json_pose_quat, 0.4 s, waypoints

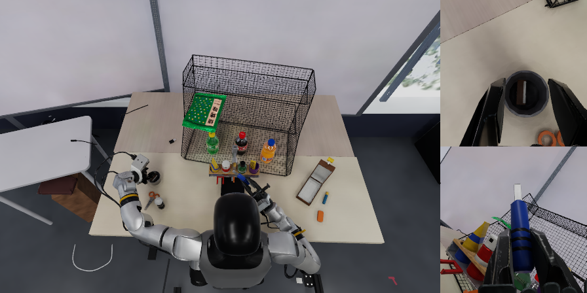R 242 -49 208, 60 66 44, 38 -73 57, 16. L 343 349 90, 62 -34 -71, -51 -86 -3, 38. Camera -150 38 1027, 55 1 -83, 0 -100 -1
{"right": {"position": [0.242, -0.049, 0.208], "rotation": [0.060, -0.382, -0.365, -0.847], "gripper": 0.016}, "left": {"position": [0.343, 0.349, 0.090], "rotation": [0.086, 0.891, -0.248, 0.371], "gripper": 0.038}}

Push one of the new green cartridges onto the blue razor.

{"right": {"rotation": [0.059, -0.382, -0.365, -0.847], "gripper": 0.000}, "left": {"position": [0.342, 0.256, 0.150], "rotation": [0.119, 0.783, -0.461, 0.399]}}
